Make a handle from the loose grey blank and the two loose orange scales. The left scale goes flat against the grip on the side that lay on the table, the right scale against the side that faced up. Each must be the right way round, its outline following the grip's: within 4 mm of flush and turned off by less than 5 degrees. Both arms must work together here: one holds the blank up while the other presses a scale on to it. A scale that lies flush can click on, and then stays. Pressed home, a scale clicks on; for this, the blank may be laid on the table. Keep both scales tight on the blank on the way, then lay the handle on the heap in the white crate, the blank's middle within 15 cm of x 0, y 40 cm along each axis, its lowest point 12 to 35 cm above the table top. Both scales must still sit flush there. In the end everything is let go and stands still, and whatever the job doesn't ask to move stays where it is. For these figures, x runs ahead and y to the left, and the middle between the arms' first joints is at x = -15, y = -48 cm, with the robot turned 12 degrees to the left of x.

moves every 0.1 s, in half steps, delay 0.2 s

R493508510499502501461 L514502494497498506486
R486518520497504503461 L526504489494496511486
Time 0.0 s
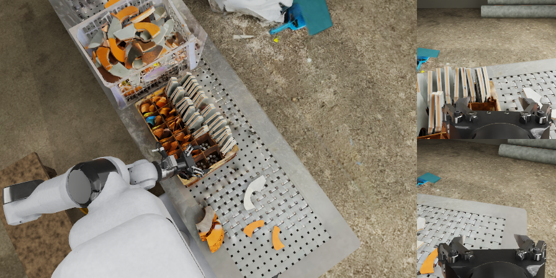C574 R575813204555557561574500433088e468726114 L503814316574558533540500408088e369739263

R468538548497510506471 L568500475487488518490
R455554566496514507489 L595506466481484530500
R441564586496514510500 L629506452476480529500e650624719
R441570588493516510500 L636516448478482532500
R440576590493516510500 L625564436476474544500e749600674
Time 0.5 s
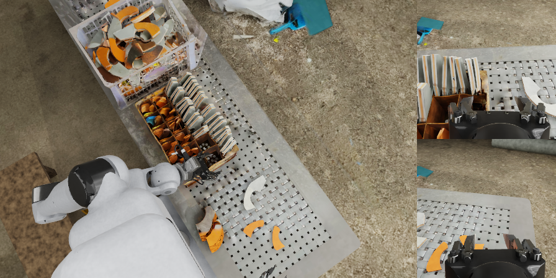C574 R569821211557561555569500428050e465732118 L511819311558574532550499413075e380752264

R441582586494516511500 L629592426474470551500e781594567
R443588581494516511500 L625612425478466544500e759568496
R443592579493514510500 L615618426483464528500e710536460
R446590570494512508500e516550562 L568622444490468515500
R451586562494512508500e532546550 L537622461494470511500
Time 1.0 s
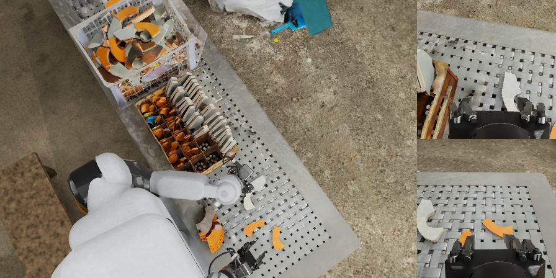C574 R553842234559570541556500417049e457750140 L542835296528593526572498431075e430773288

R467562544496506507500 L519590470496478507500e559496495
R477540531 L512556480499488504500e544494519
R494520508e520510503 L507524501
R497508503e518506493 L501508501
hold
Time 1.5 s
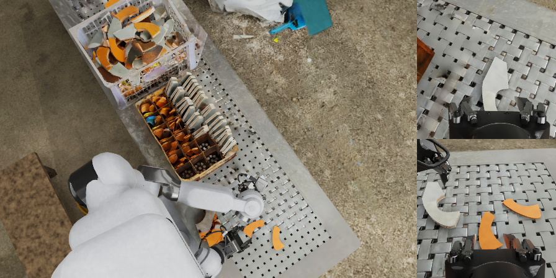C574 R545857245557574534551501414049e460759152 L550856287517595526585499447075e450773283

hold
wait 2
R524512516500504500500 L515516516
R548522534 L529530530500504500500
R553530537500506500500e562536535 L528544534e542486543
R545538529e570532523 L524550530500504503500e542484546
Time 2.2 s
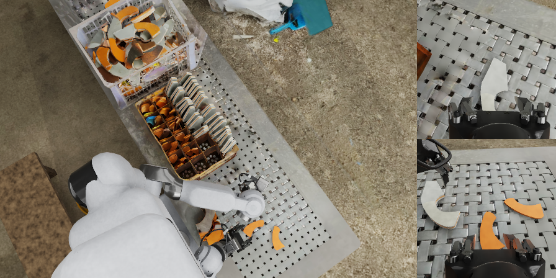C574 R547860248558574534550501413049e464761153 L552859289517595526584500446075e452773284

R522540514 L510542524503504503500
R507534504 L501528510
R494528497 L499520499
R497516503e535504490 L501512499e514492526
R497506503e535502488 L503504500e511492528
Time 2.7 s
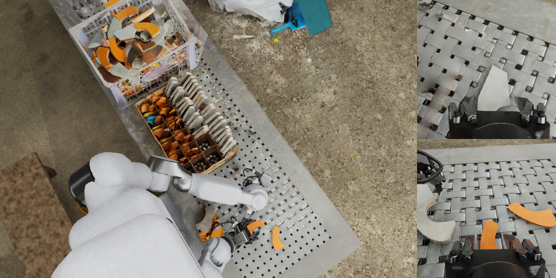C574 R555868252559574532547500412049e474767159 L556868294516595525583500445075e459771291

L501500507
R497502500
R497502500
R497504500
R497502500
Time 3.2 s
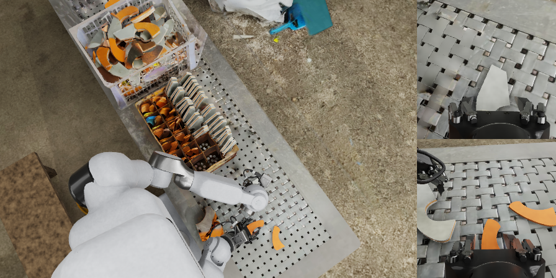C574 R555869253559574532548501412049e479767158 L556869293517595525583500444075e461769293

hold
R499502499
R499502499
hold
R499502499500500500460 L500500500500500500460
R499502499500500500460 L500500500500500500460
R497502500500500500461 L500502500500500500460
R497502500500500500476e514500494 L499502499500500500460e504496513
R497502500500500500476e514500494 L499502499500500500460e504496513
R497502500499500501476 L499502499500502500460
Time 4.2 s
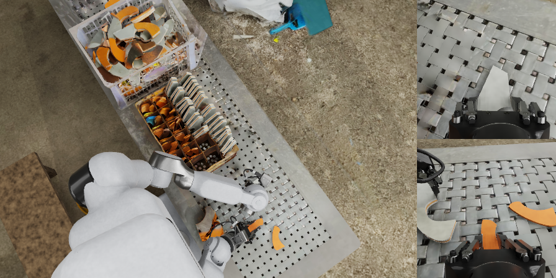C574 R555869253559574532547501412025e479767158 L557869294517595526583500445056e461769294

L497502497
L497502497
L496502499
L496502499
R499494499 L497490497
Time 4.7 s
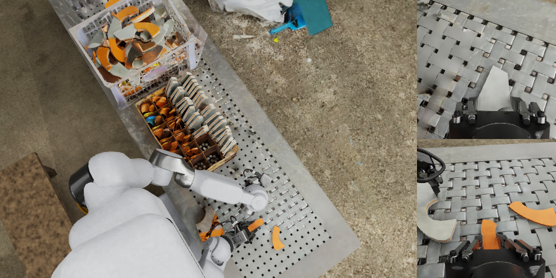C574 R555869253559574532547500412025e480767157 L557869294517595526583500444056e461769295

R497486500 L497478497
R490480515501488499490 L503454506500514500490
R486476534501476499490e546494469 L511436511500528497490e485484562
R483484542501470499490e557496475 L513450521501536496490e486478575
R485490551503468497490 L517468523504540496490
R490502532501480496490 L511486514503530497490
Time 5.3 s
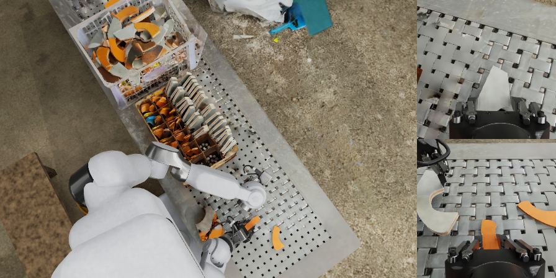C574 R551868255555576536555500416025e483766154 L555863294518596523578500437056e458768301

R501510513500492497490 L510490510501518499490
R503508506 L508490506501508499490e511482531
R507502507 L510490504e514482528
R504498504501500499525 L510492504
R503496503501500499525 L510492502
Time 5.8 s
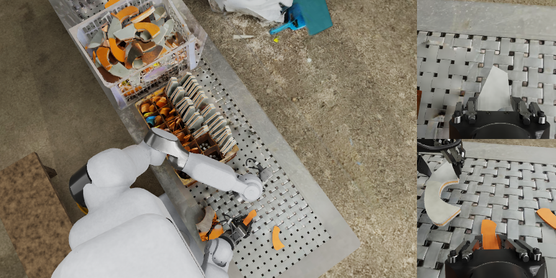C574 R549869261549575545567500426025e490767153 L556860297524595519562500422056e457764312

R499478499501500499522e511494486 L507494501
R496462493501500499508e509490475 L507494501
R514444475503484497500 L507494490501502499490e513490513
R532438452506470497500 L509496480e515490510
R564458429509458494500 L512496455501508499490
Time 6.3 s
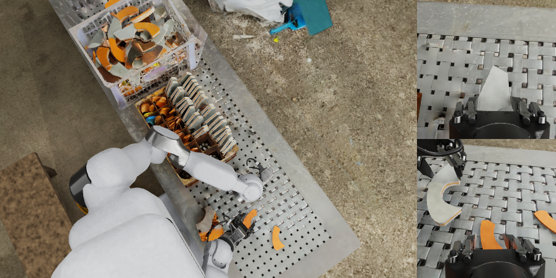C574 R548865260548575546569501428048e493764149 L557860297524595519562500421056e458763313

R571478427511450494500 L512498432500510500490
R587492415509448492500 L514500411500512500490
R587496415509448492500 L512502407500512500490
R580500419509452492500 L509504410500512500490
R576502423507456493500 L509504418500510500490
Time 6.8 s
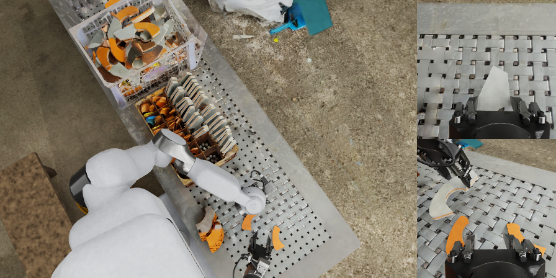C574 R562858242524568569593504463048e515748129 L560859283527595518556500417056e463763310

R554502444503468494500 L506504443500506500490
R547502459500482494500 L502504462499504501490
R516500487501492499500 L499504487e513496499
R511498497 L497502494e508496503
R503494506
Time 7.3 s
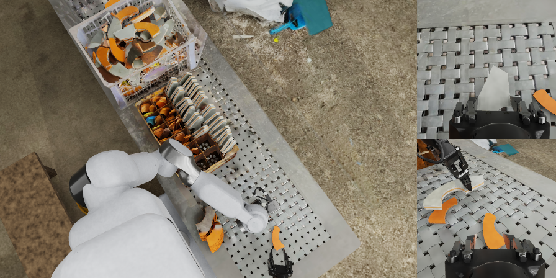C574 R574859228505565576600501492048e527742129 L563859268528595516551499414056e468764303

R503494506
R503494506
R503494506
R501496504
hold
hold
